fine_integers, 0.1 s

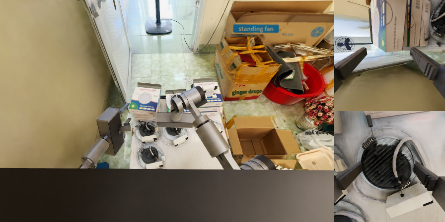R 499 -28 24, 21 0 -98, -2 -100 -1, 74. L 505 175 158, 88 -22 -42, -42 4 -91, 71. Base. Head 0 57. Camera 145 -2 740, 54 1 -84, 1 -100 -1
49860,-2773,2379,-31165,388,-3371,7437,50550,17472,15802,-14239,16986,-11418,7067,0,0,0,-4,9979

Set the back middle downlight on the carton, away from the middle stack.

49728,-2844,2584,-31169,431,-3333,3359,50558,17473,15810,-14248,16960,-11442,6961,0,0,-1,1,9967
